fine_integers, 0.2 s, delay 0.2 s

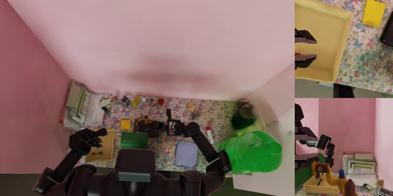R 340 -21 308, -1 100 -1, 2 -1 -100, 31. L 241 310 102, -12 -29 -95, -93 -30 21, 26. Camera 65 -43 1399, 40 2 -92, 6 -100 1
33960,-2134,30775,-15801,-282,-97,3080,24144,30984,10186,23102,-16353,1022,2624

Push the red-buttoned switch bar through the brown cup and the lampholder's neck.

33948,-2142,30748,-15794,-286,-104,3192,19918,35320,9337,23440,-18283,959,2538
